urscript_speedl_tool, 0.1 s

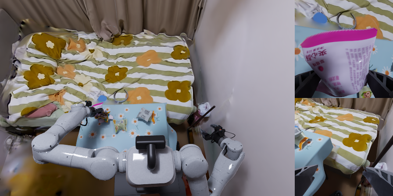R 432 1142 375, -33 58 74, 92 2 39, 79. L -353 1214 521, 24 89 39, 96 -28 6, 63. Camera 1383, 2 88 47, 100 -2 0

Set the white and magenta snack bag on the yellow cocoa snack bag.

speedl(in_tool([0.000, 0.000, 0.000, 0.00, 0.00, 0.00]), a=5) # right
rq_move(0) # right
speedl(in_tool([-0.022, -0.017, 0.049, 0.00, 0.00, 0.00]), a=5) # left
rq_move(59) # left
